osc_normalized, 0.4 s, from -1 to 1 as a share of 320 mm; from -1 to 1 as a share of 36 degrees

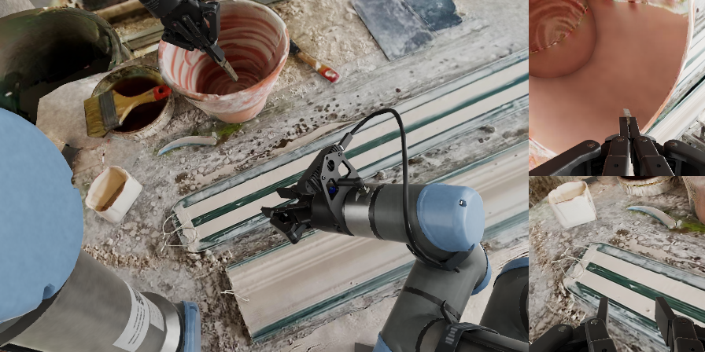R 271 19 144, 21 72 -66, 86 -45 -22, 42. L 520 148 226, -17 -52 -84, 1 -85 52, 2. Camera 74 -18 767, 37 9 -93, 10 -99 -6

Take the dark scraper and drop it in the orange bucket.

[0.000, 0.000, 0.000, 0.000, 0.000, 0.000, 0.04, 0.084, -0.049, -0.324, 0.315, 0.140, 0.238, 1.00]
